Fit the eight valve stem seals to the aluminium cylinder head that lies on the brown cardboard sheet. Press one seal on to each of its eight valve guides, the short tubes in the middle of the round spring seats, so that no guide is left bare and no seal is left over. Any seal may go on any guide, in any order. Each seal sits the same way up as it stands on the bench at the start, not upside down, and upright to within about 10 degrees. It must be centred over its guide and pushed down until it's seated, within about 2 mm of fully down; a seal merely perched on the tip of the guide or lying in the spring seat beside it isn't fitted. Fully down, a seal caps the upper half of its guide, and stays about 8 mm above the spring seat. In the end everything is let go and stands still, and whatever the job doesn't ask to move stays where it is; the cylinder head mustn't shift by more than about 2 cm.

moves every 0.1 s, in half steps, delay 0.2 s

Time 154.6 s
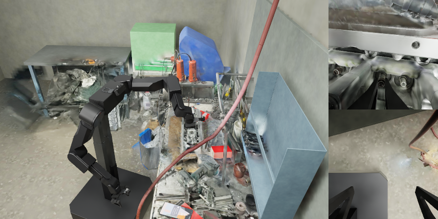C534 R428889522541590484464500407100e346803548 L547779590520597517504516401011e512707642

L503486501
L503488501
L503488501
L504488500
L502492499
L502496499
hold
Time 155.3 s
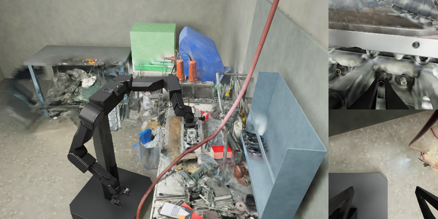C534 R428889522541590484464500407100e346803548 L547778590521596516504516401011e512706642

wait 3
L500500500
L500502500
L500506500
L498508501
L498512501
L497512503
L497516503
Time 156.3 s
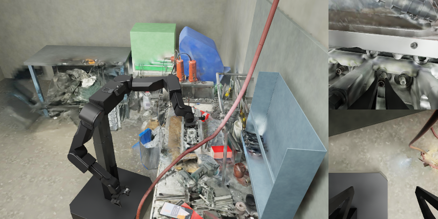C534 R428889522541590484464500407100e346803548 L547777590521596516504515401011e512706642

L496518501
L494518502
L494516502
L494514502
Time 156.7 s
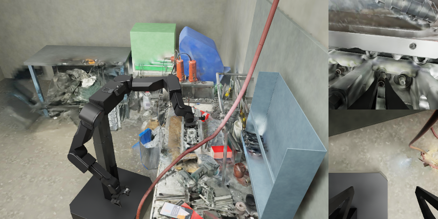C534 R428889522541590484464500407100e346803548 L547777590521596515504515401011e512706642

L496514501
L496514501
L496512501
L498506501
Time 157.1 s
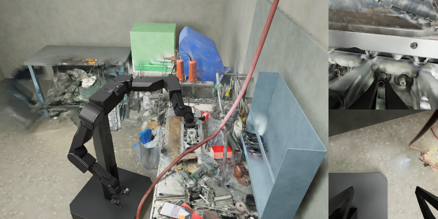C534 R428889522541590484464500407100e346803548 L547778590521597516504515401011e512707642

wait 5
L500502500
L503498501
L503500501
hold
L503500501
L503502501
hold
hold
hold
hold
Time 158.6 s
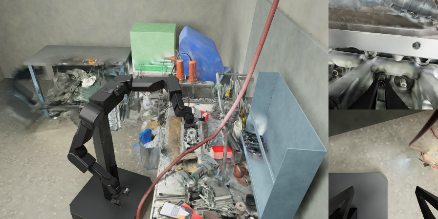C534 R428889522541590484464500407100e346803548 L547779590521597516504515401011e512707642

L500498500500500500514
L501496502
L501490502
L502484506500498500494
L501474504500498500495
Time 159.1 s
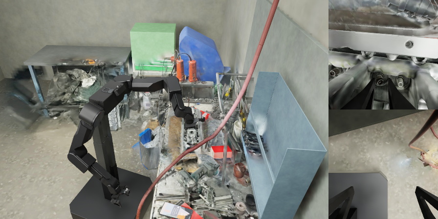C534 R428889522541590484464500407100e346803548 L547779589521597515503515401020e512707641

L504464500501498497495
L506456493
L506448489
L508454488
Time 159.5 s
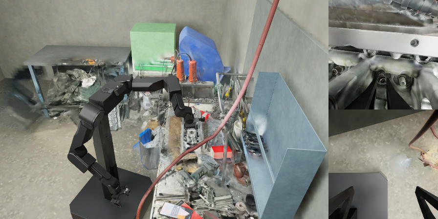C534 R428889522541590484464500407100e346803548 L546778590519597517503516401015e512706641

L502470489
L499480492
L500480494
L500480494
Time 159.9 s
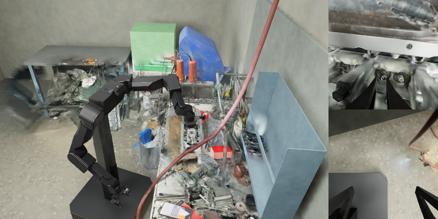C534 R428889522541590484464500407100e346803548 L547775589520597517505516401015e511703641

L500480494
L500482494
L498488494
L498496494
L499498496
hold
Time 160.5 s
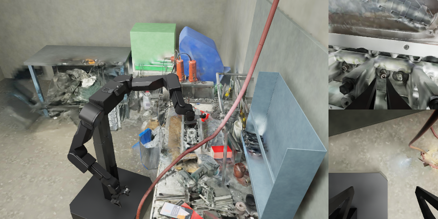C534 R428889522541590484464500407100e346803548 L548773589521596516505516401015e511702641

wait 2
L497504499497500499495
L495512498497500497495
L493514498497500499495
L490524502498500501495
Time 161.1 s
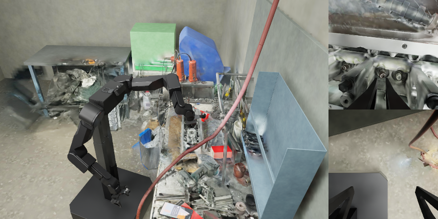C534 R428889522541590484464500407100e346803548 L548772588522596516505515401011e511702640

L493526505497498499495
L493524505
L497524508498498501500
L498522507499498496500
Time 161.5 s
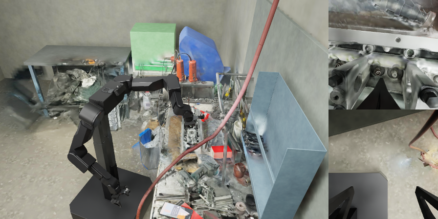C534 R428889522541590484464500407100e346803548 L546774586523596513505513401000e511705641

L497522508
L495520508
L502514510
L504510509
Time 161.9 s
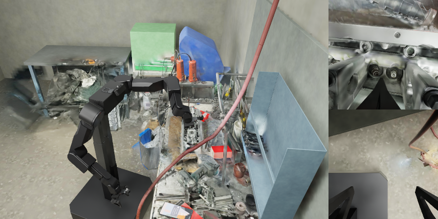C534 R428889522541590484464500407100e346803548 L545776586525596513505512401000e512708642

L504510511
L504510511
L504510509
L501510508
L501506504
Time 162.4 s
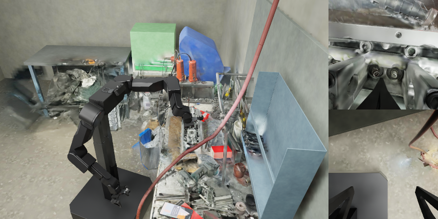C534 R428889522541590484464500407100e346803548 L545776587525596513505512401000e512708642

L501500502
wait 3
L503504503
L507508506
L504512505
L503512503
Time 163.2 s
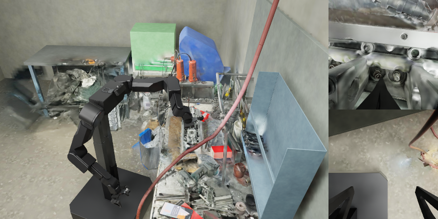C534 R428889522541590484464500407100e346803548 L545777588525596513506512401000e512709643

L502508499
L502510499
L503510501
L502508506
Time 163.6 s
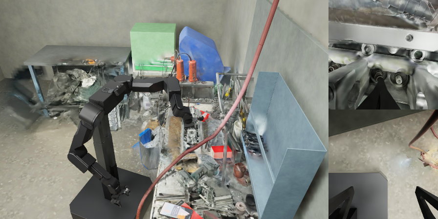C534 R428889522541590484464500407100e346803548 L546778588525596513506512401000e512710643

L503508507
L504508509
L505506509
L505506509
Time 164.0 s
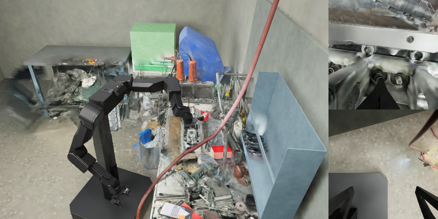C534 R428889522541590484464500407100e346803548 L546779589525596512506511401000e513711644

L504504509
L504504509
L503502507
L501500504
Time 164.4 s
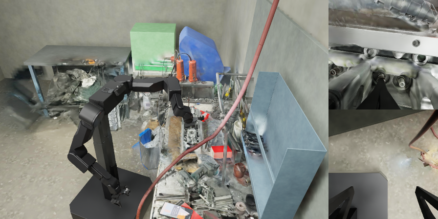C534 R428889522541590484464500407100e346803548 L547779590525596512506511401000e513711645

L501500504
hold
L503500503
L503500503
L503498503
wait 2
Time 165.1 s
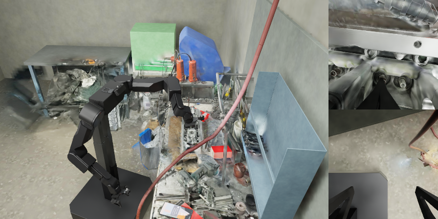C534 R428889522541590484464500407100e346803548 L547779590525596512506511401000e513710645

hold
L501498504
L501496502
L501490502
L501484502
L502476499
L502466493
L495454487
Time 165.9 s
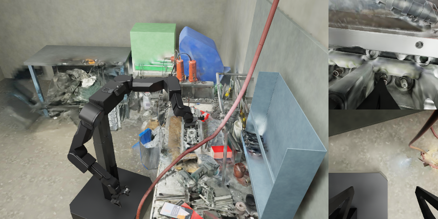C534 R428889522541590484464500407100e346803548 L547779591525596514506513401000e512709645

L487448484
L485464484
L491480488
L491492488
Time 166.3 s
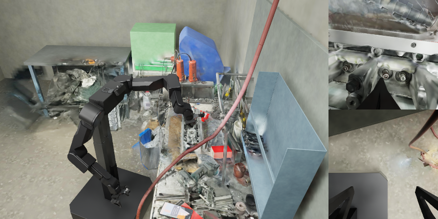C534 R428889522541590484464500407100e346803548 L547772591525596514507512401000e512705645

L492494490
L492494490
L492494490
L494492490
L496492491
L498494494
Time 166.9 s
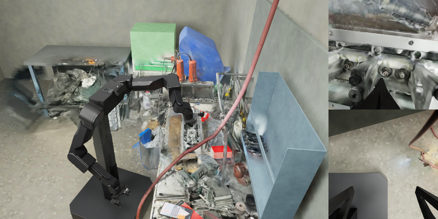C534 R428889522541590484464500407100e346803548 L546771590525596514507512401000e512704645

L499496496
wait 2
L499506496
L499516496
L499524496
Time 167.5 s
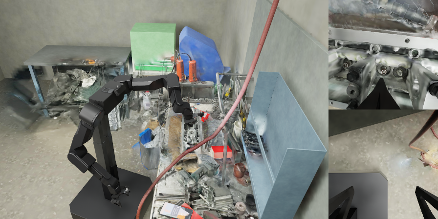C534 R428889522541590484464500407100e346803548 L546771589526596513506512401000e512704644

L497530499
L496532501
L498522501
L498522501
